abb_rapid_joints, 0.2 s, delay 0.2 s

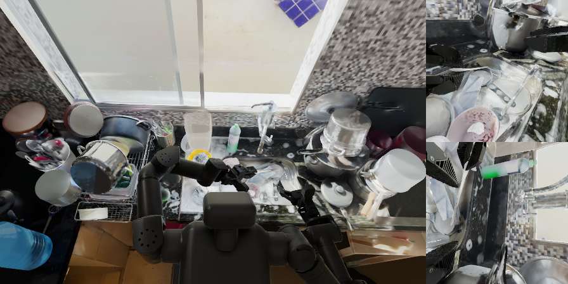R joints 47 -38 -22 -129 -41 11 3, 402 -353 245, 92 20 -35, 21 -98 -1, 95. L joints -88 14 -124 -96 16 17 8, 448 -198 190, 33 -77 -55, -45 38 -81, 6. Camera -119 48 1413, 53 -1 -85, 2 -100 2
T_ROB_R: MoveAbsJ [47.0,-38.4,-22.1,-128.6,-41.3,10.9,3.4], vmax, fine, tool0;
T_ROB_R: g_MoveTo 94.6;
T_ROB_L: MoveAbsJ [-87.8,13.8,-124.1,-95.9,16.2,16.5,7.8], vmax, fine, tool0;
T_ROB_L: g_MoveTo 6.0;

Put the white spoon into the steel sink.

T_ROB_R: g_MoveTo 94.2;
T_ROB_L: MoveAbsJ [-77.9,7.7,-120.5,-77.8,8.7,8.1,3.0], vmax, fine, tool0;
T_ROB_L: g_MoveTo 1.5;
